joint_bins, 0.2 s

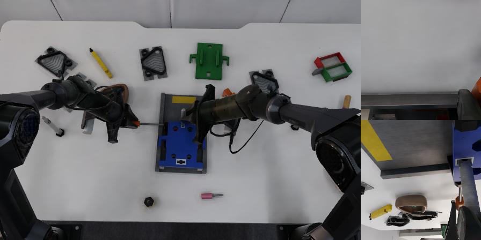R joints 28 109 -56 70 29 71, 317 -20 110, 17 65 -74, -97 25 0, 11. L joints -9 119 -60 -50 42 -57, 327 140 50, -3 -51 -86, 100 -5 -1, 16. Camera -1 1 858, 38 0 -92, -1 -100 0

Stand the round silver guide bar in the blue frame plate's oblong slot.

128 127 128 127 128 129 0 128 128 128 128 128 128 0
